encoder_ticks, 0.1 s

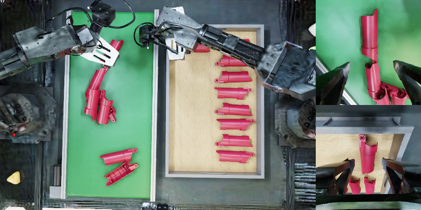R joints -28 38 -24 -7 90 -27, 238 -65 65, 1 -28 -96, 100 1 1, 51. L joints 32 -5 24 4 64 -34, 183 192 137, 11 -5 -99, -45 -89 0, 64. Camera 10 -1 885, 3 3 -100, 2 -100 -3
1731,2479,1771,1963,3073,1745,51,2414,1994,2326,2094,2781,1658,64

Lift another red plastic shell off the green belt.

1741,2438,1760,1949,3103,1703,59,2417,2001,2318,2091,2784,1662,63
